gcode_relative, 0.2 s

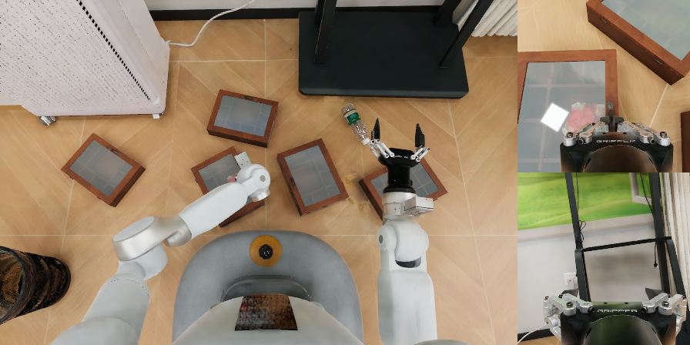R 496 -336 514, 99 -11 2, -11 -99 -13, 101. L 493 75 78, 35 16 -92, 46 -89 2, 7. Camera 159 -2 1215, 29 2 -96, -1 -100 -2

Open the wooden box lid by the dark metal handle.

T2 G91 G1 X-4.0 Y8.4 Z32.1 A-4.2 B-2.1 C0.0 S0.0
